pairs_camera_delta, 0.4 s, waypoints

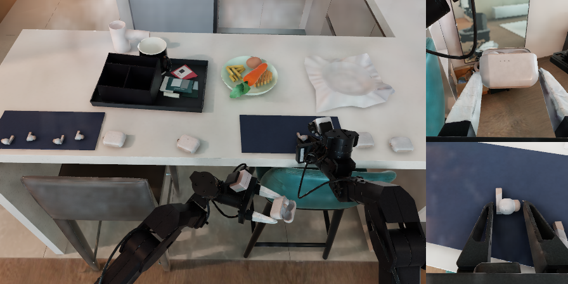R 269 -7 943, -21 -44 87, 97 -17 15, 33. L 156 164 796, 93 23 -27, -35 74 -57, 59. Camera 751, 2 -61 -79

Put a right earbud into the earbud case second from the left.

R: position x=+0 y=-2 z=-1 rotation rx=+0.2 ry=-0.1 rz=+0.0 grip=-33 | L: position x=+0 y=+0 z=+0 rotation rx=-0.1 ry=+0.0 rz=+0.0 grip=-40
